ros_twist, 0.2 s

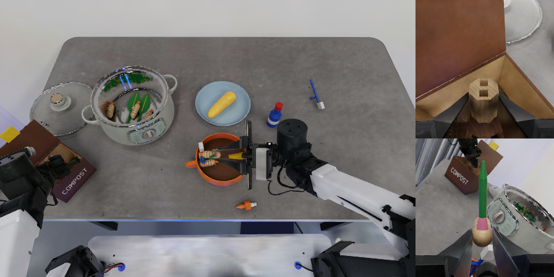R 256 -25 174, 12 97 -22, 86 0 51, 19. L 268 431 108, 69 32 -65, 43 -90 1, 26. Camera -3 3 739, 47 0 -88, -2 -100 0

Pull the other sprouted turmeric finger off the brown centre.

right_twist: {linear: {x: 0.000, y: 0.000, z: 0.000}, angular: {x: 0.00, y: 0.00, z: 0.00}}
right_gripper: {position: 0.000}
left_twist: {linear: {x: -0.001, y: -0.001, z: -0.004}, angular: {x: -0.01, y: 0.01, z: -0.01}}
left_gripper: {position: 0.051}
